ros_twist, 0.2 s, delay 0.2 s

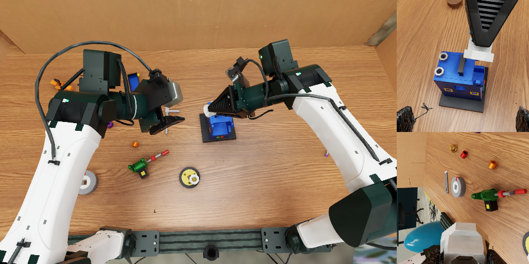R 330 -14 263, -2 86 -51, 17 -50 -85, 24. L 319 84 300, 27 -77 -58, -96 -25 -12, 63. Camera 62 39 785, 37 -2 -93, -3 -100 1

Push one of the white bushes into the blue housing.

right_twist: {linear: {x: -0.001, y: 0.006, z: 0.006}, angular: {x: 0.04, y: -0.01, z: 0.01}}
right_gripper: {position: 0.000}
left_twist: {linear: {x: -0.008, y: -0.018, z: -0.006}, angular: {x: -0.08, y: -0.07, z: -0.15}}
left_gripper: {position: 0.063}
